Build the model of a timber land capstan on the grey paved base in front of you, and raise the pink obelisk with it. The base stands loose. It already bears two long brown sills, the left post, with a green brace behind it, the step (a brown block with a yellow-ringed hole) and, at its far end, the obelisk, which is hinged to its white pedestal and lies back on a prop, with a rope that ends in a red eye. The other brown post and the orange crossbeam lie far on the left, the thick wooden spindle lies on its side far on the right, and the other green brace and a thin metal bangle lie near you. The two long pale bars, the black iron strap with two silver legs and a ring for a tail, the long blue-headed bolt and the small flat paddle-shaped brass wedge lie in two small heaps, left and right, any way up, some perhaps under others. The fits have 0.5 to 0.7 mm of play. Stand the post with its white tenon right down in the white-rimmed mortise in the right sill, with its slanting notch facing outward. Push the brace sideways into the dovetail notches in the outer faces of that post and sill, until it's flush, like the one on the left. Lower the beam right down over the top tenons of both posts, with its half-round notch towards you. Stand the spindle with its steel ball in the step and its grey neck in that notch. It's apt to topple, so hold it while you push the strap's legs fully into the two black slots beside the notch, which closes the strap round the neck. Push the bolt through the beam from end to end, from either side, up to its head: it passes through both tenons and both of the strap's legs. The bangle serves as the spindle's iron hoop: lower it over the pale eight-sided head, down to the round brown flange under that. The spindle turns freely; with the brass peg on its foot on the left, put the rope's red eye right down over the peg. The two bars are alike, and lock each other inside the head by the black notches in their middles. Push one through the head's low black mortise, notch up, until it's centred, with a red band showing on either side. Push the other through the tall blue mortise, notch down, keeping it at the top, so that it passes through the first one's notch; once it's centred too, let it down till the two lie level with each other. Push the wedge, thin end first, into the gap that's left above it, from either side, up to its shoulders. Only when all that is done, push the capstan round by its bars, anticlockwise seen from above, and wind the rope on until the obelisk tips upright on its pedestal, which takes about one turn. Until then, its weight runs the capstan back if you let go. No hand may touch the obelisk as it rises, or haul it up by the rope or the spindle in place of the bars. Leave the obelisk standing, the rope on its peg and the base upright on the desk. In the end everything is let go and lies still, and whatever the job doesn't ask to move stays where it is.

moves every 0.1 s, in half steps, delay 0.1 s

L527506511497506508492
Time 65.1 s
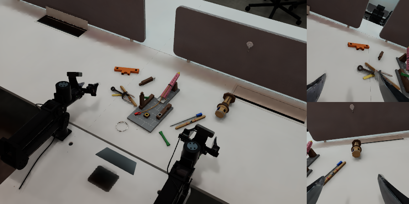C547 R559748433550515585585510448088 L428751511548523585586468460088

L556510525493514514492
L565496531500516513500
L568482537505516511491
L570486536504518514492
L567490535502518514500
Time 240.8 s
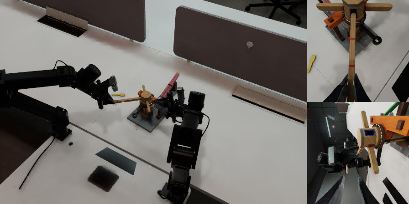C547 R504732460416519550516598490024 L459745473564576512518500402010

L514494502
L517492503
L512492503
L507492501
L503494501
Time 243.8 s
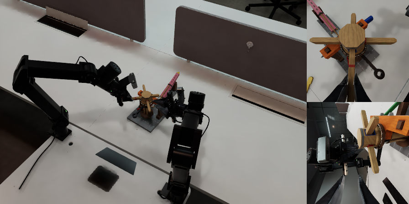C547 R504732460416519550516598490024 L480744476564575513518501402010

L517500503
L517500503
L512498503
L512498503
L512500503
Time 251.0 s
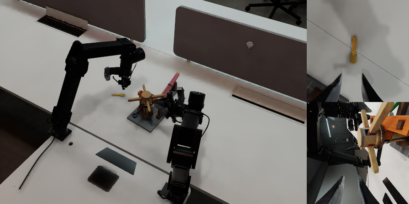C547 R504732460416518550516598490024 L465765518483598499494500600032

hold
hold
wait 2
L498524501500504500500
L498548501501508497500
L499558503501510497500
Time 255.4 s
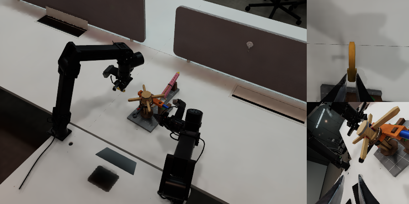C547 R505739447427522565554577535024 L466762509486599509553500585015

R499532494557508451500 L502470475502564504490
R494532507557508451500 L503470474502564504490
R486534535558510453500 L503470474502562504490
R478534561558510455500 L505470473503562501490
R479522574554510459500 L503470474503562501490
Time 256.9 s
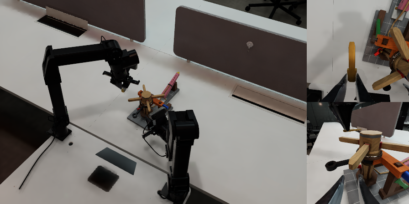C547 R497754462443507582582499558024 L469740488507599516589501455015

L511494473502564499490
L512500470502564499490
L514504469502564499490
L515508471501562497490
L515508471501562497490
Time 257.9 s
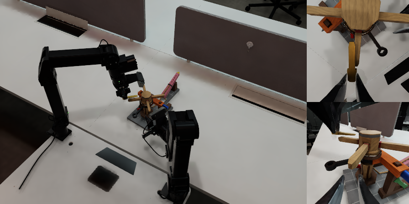C547 R497754462443507582582499557024 L471741476515599505523502403015

L510502498498506496490
L510500498
L509500500
L509502500
L509502500
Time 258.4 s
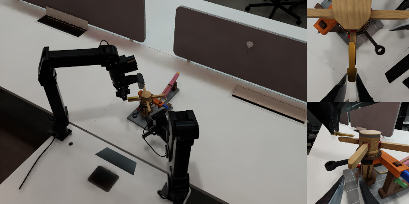C547 R497754462443507582582499557024 L472741475516599504519501402015

L506502499
L504502500
hold
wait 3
L504502500
L509502500500502500490
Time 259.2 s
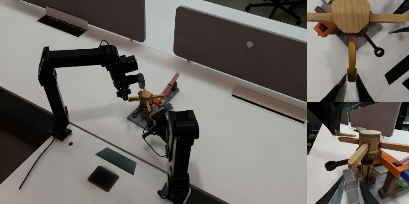C547 R497754462443507582582499557024 L473741475517598504519501402015

L512502501
L512500501
L510500502
L509498500
L509498500
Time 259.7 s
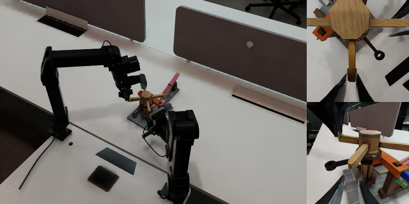C547 R497754462443507582582499557024 L475742476517599504518501402015

L509498500
L510498502
L512496501
L513498500
L512498501
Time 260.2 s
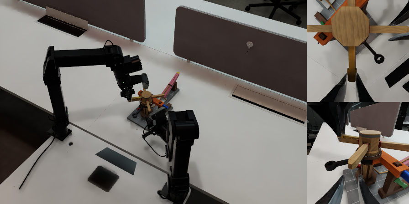C547 R497754462443507582582499557024 L477742476517598504518501402015

L507498501
hold
hold
hold
L509498500500500500505
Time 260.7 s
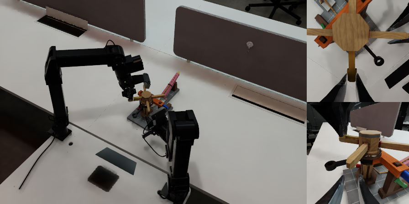C547 R497754462443507582582499557024 L478742476517598504518501402015

L515498504
L520500504500502500500
L520498504500504500500
L521498503
L520498504502504499500
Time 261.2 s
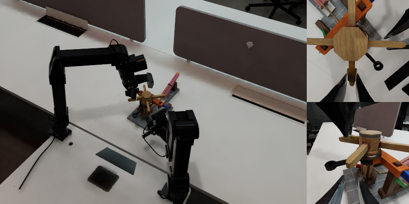C547 R497754462443507582582499557024 L482742477517598503517500401015

L512500503
L510500502
L512498503
L510498502
L509500500
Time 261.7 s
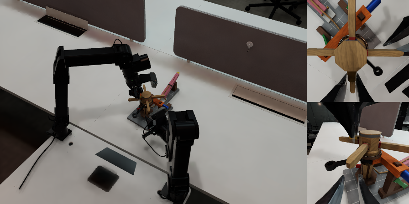C547 R497754462443507582582499557024 L486742478518598503516500401015

L509500500
L507500501
hold
hold
hold
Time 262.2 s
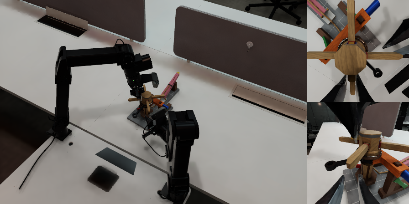C547 R497754462443507582582499557024 L487742478517598503515501401016

R516490477496504500500 L503498501501500497514
R529480453491508500500 L502498504501500497513
R529488453488508499500 L502500504500500500508
R527498450482508500500 L494484501
R531496444479508499500 L490466498
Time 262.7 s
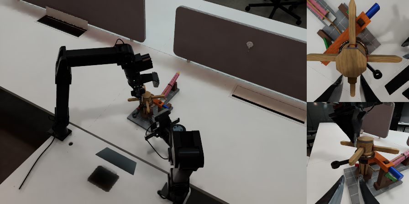C547 R502747454448507585585499553024 L488741478518598504515501401027

R527502450479506499500 L488466497
R526510448476506500500 L491480471502508504495
R531498444478508501500 L497490446503514505495
R525496449480506500500 L501492445503516505490
R520504453478504501500 L501510460502512504490
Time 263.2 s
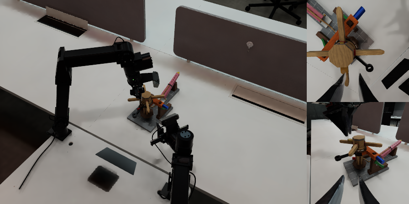C547 R511742442455515588589502545024 L488735472518598503508502400022

R517500457483502501500 L501528469502508504490
R514494460487502501500 L505532473502506504493
R509494467489500501500 L507524477503506501494
R507496472492498502500 L503520483503504501495
R500498482494498501500 L500514491501502502495
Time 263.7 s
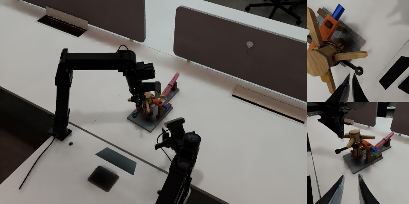C547 R516741434460523589591507540024 L490740464517599503501503400003

R493498490 L501512497
R496498495 L500516500
L500518500
L501518502500500500505
R496498497 L501516502
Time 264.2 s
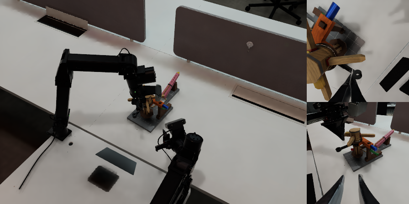C547 R516741432459525588591507540024 L490743463516599504500504400000

L501514502
L500508500
L498504501
hold
L496502502
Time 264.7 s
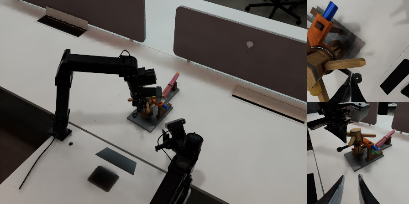C547 R516740432459525588591508541024 L491745463517599504500504400000

L496502500
L496502500
hold
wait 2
L510498498
L522498494
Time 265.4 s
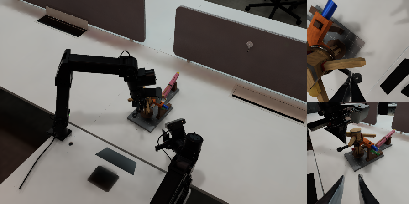C547 R516740432459525588591508541024 L491746463516599504500504400000

L529498495
L529502495
L528502498
L527502501
L536500507
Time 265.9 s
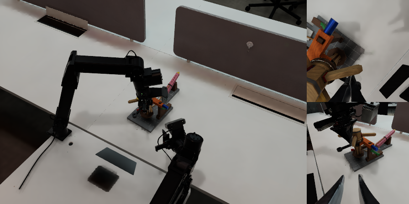C547 R516740432459525588591508541024 L498745463517598504500504400000

L544500515
L547502529
L545502539
L537502547
L527502549
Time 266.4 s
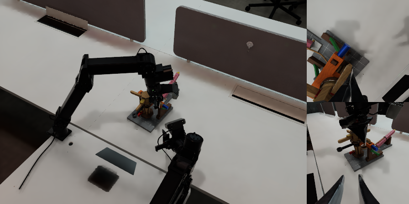C547 R516740432459525588591508541024 L509745469517598504501504400000

L515502555
L507504558
L495504560
L486504560
L475502556
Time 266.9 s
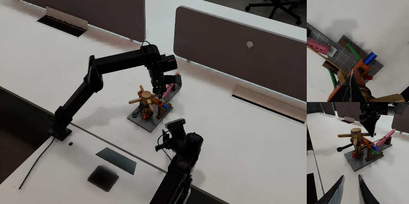C547 R516740432459525588591508541024 L512745483517599504501503400000

L467502553
L459498544
L454494539501502497500
L448494526
L444496517
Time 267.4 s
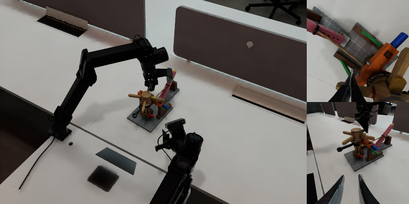C547 R516740432459525588591508541024 L503746494514599503501503400000

L444496504
L445498495
L447498481
L450498473
L456498463
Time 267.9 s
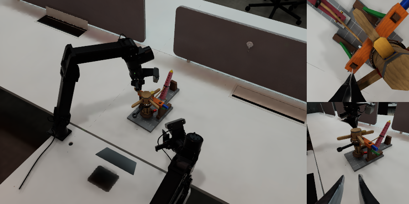C547 R516740432459525588591508541024 L487746494515599504501503400000

L463500453
L477500456
L485500463
L492500468
L494500468
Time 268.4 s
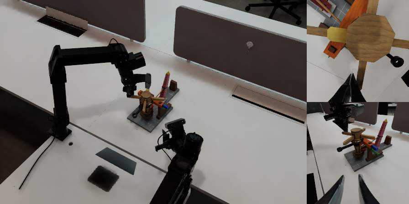C547 R516740432459525588591508541024 L479746484516599503499503400000

L499500470
L501500473
L501500479
L501498488
L502498490
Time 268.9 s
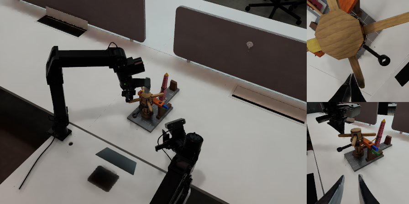C547 R516740432459525588591508541024 L479746478516599503499503400000

L503500488
L504500485
L504500485
L504500489
L502500495
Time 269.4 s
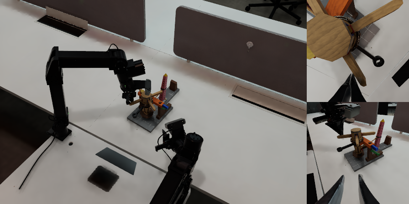C547 R516740432459525588591508541024 L479746475516599503500504400000

hold
hold
hold
hold
hold
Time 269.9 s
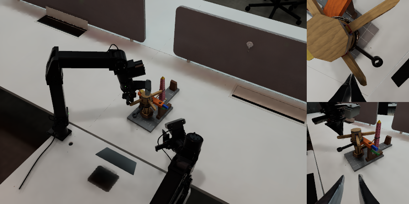C547 R516740432459525588591508541024 L479746474516599504500504400000

hold
L496484506
L492468511
L485450511501500502514
L479442507499502503506
L455458517499502503510
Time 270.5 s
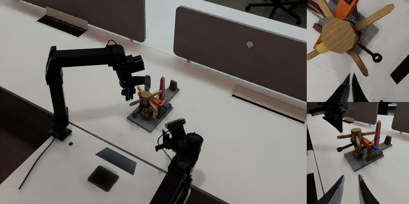C547 R516740432459525588591508541024 L479739476517598504501504400006

L439478526499502503508
L439488526499502503506
L466496512
L471500509499502503516
L470502512498502501516
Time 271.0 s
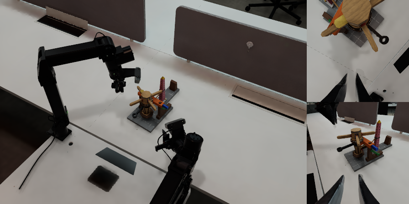C547 R516740432459525588591508541024 L468734481516599505501505400018

L469498514498502501508
L476498509
L480500505
L482500504
L485500505
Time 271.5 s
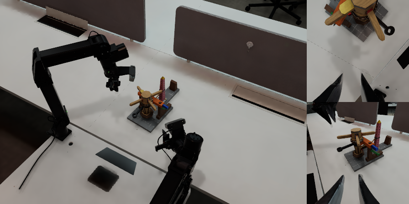C547 R516740432459525588591508541024 L463733484516599505501505400029

L485500505
L485502505
L487500501
L493500499
L496502497
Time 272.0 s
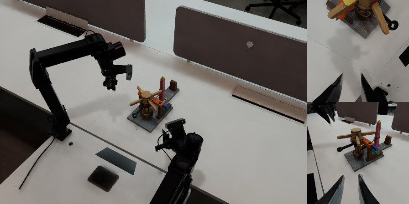C547 R516740432459525588591508541024 L460733485516599505501505400029

L498502496
hold
hold
hold
hold
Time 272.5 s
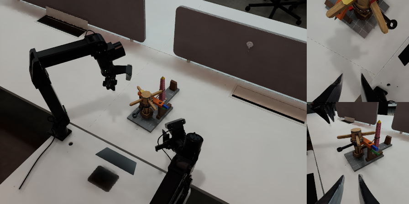C547 R516740432459525588591508541024 L459733485516599504500504400029

hold
hold
hold
hold
hold
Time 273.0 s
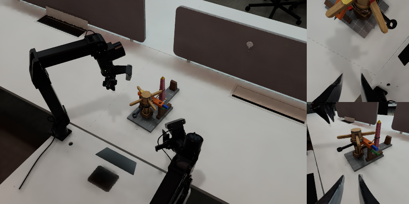C547 R516740432459525588591508541024 L459733485516599504500504400029

hold
hold
hold
hold
hold
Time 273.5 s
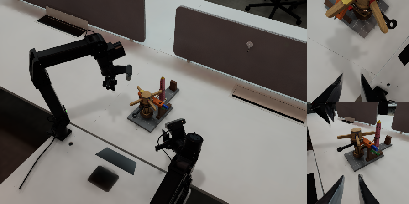C547 R516740432459525588591508541024 L459733485516599504500504400029

hold
hold
hold
hold
hold
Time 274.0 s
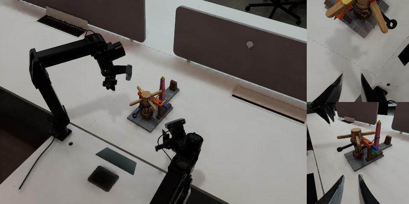C547 R516740432459525588591508541024 L459733485516599504500504400029

done
